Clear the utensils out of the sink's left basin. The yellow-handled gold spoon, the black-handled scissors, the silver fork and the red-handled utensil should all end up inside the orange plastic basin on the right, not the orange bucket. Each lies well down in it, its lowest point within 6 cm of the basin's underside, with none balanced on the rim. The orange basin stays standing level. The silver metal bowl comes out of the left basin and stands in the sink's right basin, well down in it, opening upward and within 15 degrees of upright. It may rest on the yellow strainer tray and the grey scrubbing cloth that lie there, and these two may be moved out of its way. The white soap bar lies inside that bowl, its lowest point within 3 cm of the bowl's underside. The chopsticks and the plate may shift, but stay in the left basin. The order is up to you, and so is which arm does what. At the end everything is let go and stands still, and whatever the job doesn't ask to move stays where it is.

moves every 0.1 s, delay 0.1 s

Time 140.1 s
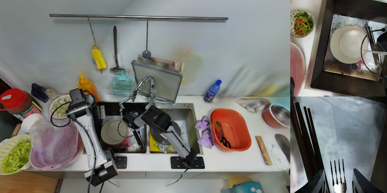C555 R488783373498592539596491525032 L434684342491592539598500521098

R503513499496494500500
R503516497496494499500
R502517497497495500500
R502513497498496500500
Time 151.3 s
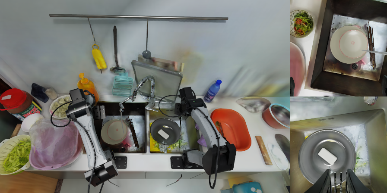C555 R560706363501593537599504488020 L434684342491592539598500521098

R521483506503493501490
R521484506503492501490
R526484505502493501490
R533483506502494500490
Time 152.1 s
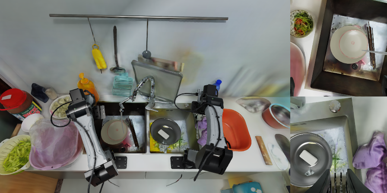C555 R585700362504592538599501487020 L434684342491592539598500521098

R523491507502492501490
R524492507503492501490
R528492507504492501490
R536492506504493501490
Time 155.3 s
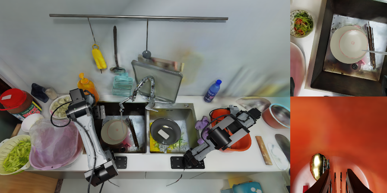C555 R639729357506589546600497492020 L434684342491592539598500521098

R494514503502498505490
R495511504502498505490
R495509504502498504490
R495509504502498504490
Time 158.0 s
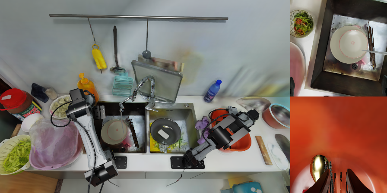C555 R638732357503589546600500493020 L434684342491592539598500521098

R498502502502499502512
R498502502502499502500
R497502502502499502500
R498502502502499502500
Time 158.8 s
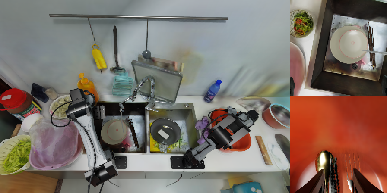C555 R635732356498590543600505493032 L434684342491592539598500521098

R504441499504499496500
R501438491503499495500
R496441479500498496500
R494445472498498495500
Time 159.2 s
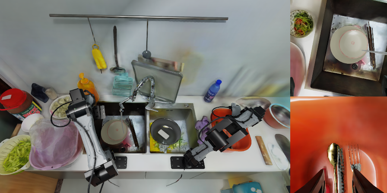C555 R634718353498591542600506492032 L434684342491592539598500521098

R494447468497498494500
R493449466496497493500
R493449465496497493500
R492450464496497493500
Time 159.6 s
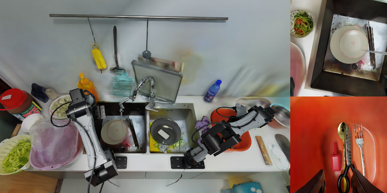C555 R628701339496593535599507492032 L434684342491592539598500521098

R498465477498497493500
R504479490500497493500
R504491498500497496500
R503493499500498498500
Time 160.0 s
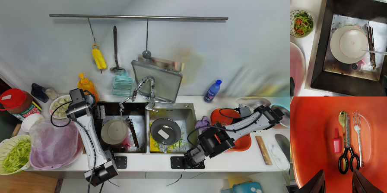C555 R626694333499594533600503493032 L434684342491592539598500521098

R503493500
R504493501
R504494501
R504494501
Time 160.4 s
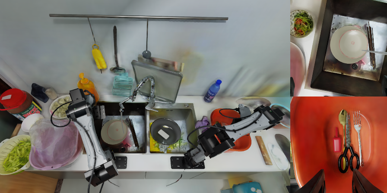C555 R626694333499594533600503493032 L434684342491592539598500521098

R503494501
R503494501
R503494501
R503494501
R503494501
R503495501
R502498501
hold
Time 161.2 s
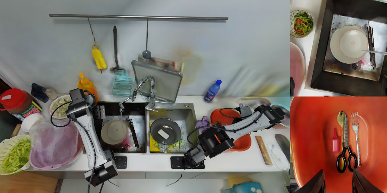C555 R627692333501594533600501494032 L434684342491592539598500521098

hold
hold
hold
hold
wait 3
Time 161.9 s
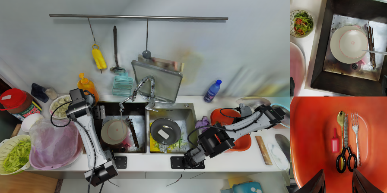C555 R627692333501594533600501494032 L434684342491592539598500521098

hold
hold
hold
hold
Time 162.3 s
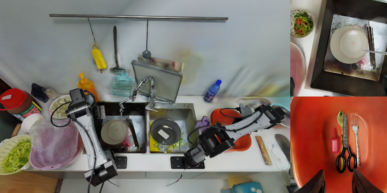C555 R627692333501594533600501494032 L434684342491592539598500521098

hold
hold
hold
hold
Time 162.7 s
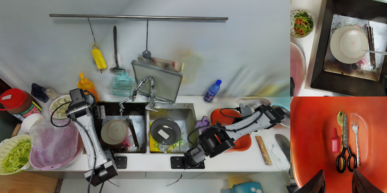C555 R627692333501594533600501494032 L434684342491592539598500521098

done
